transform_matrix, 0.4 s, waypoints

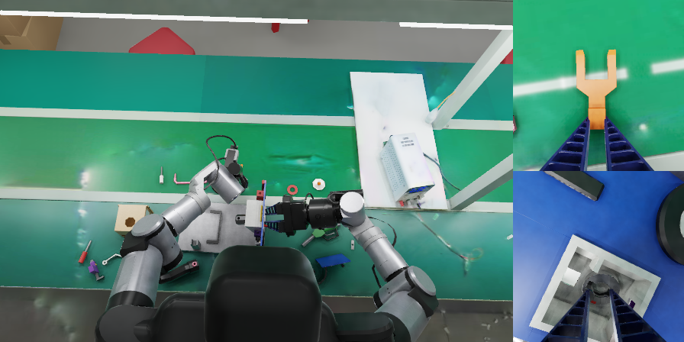R 355 -25 152, 4 93 -36, -87 -14 -47, 24. L 533 72 10, 42 -6 -90, -14 -99 0, 17. Camera 30 -11 1227, 41 0 -91, 3 -100 1
right matrix: 0.488 -0.872 0.041 0.355 -0.331 -0.141 0.933 -0.025 -0.808 -0.469 -0.357 0.152; gripper: 0.024
left matrix: 0.897 -0.136 0.422 0.533 -0.121 -0.991 -0.062 0.072 0.426 0.004 -0.905 0.010; gripper: 0.017

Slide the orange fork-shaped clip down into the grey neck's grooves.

right matrix: 0.489 -0.871 0.042 0.355 -0.331 -0.141 0.933 -0.025 -0.807 -0.470 -0.357 0.152; gripper: 0.023
left matrix: 0.939 -0.069 0.336 0.522 -0.035 -0.994 -0.106 0.071 0.341 0.088 -0.936 0.065; gripper: 0.000
